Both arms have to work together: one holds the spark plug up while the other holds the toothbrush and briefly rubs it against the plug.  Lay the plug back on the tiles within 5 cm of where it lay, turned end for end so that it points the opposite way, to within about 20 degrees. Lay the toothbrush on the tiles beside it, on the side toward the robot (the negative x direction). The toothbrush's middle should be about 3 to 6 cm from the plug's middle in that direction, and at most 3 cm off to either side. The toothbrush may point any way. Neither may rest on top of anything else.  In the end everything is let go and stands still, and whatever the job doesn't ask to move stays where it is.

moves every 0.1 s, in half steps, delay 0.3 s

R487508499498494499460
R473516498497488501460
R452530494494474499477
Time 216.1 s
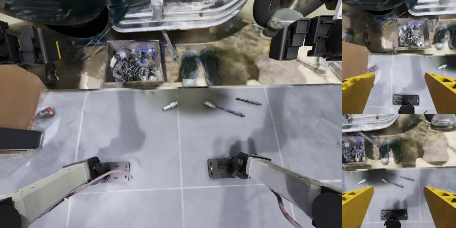C574 R575568309497587550600503501094 L423562299495589546600502507094

R436534493494464499500
R426534490494456499500
R425532489497450498500
R425530489497448498500
R425528489496446500500
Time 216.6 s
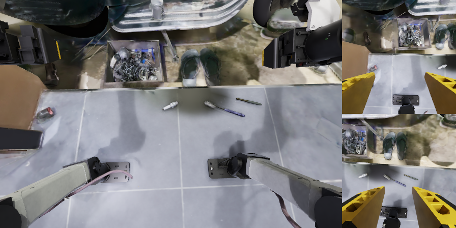C574 R568576308492590542599503513051 L423562299495589546600502507094

R428526491496446500500
R430530494496444500500
R432534495492444497500
R432536493490444496500
R433536494493444496500
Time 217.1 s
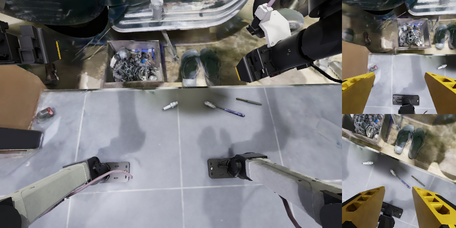C574 R554583307482593532590502544051 L423562299495589546600502507094

R434536492493444496500
R436534493493444496500
R437534491493444496500
R437534491494444494500
R437536491494444494500
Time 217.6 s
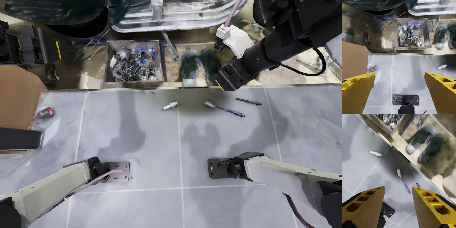C574 R541591306478596518570502572051 L423562299495589546600502507094

R439536493495444492500
R440538494496444491500
R442536495499444490500
R443536497499444490500
R444536498502444489500
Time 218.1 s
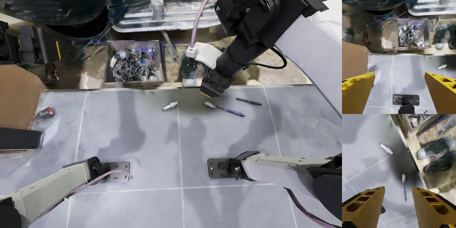C574 R528599304480598504541504591051 L423562299495589546600502507094

R442536499505444489500
R441534501506444490500
R438534501506444490500
R436538505506446490500
R437534506508450491500
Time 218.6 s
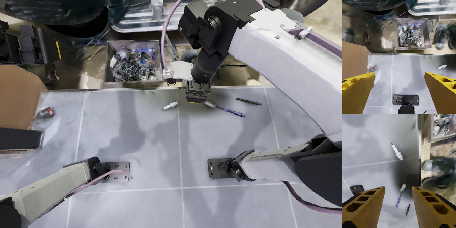C574 R516608302487599495507506600051 L423562299495589546600502507094

R451520510509462494500
R459516510509468496500
R461512513510474499500
R463512510509476501500
R466512509507478500500
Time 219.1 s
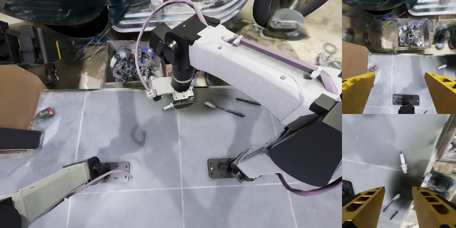C574 R505618300497600491477508597051 L423562299495589546600502507094

R471508508507482500500
R476504509506486499500
R479502508506488501500
R478504510506490501500
R478506510506488501500
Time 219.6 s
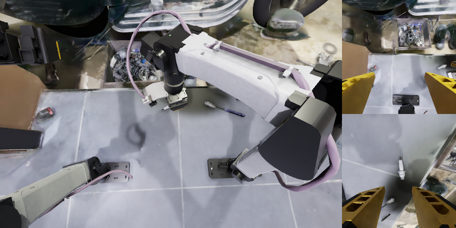C574 R501622300500600493466507594051 L423562299495589546600502507094

R480510506504488500500
R482508506504490500500
R486504503503492499500
R489502503503494499500
R489502503
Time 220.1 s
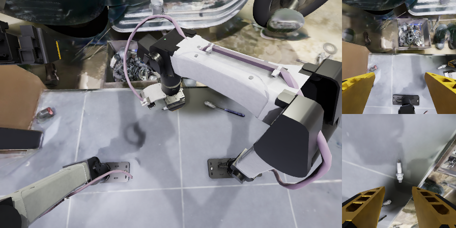C574 R499624301500600495461505592051 L423562299495589546600502507094

R489500503
R489500503
R491500504
R492498505
R494496506
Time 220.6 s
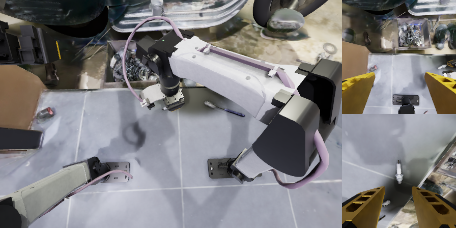C574 R498624300501600495460505591051 L423562299495589546600502507094

R495494504
R496496502
hold
hold
hold
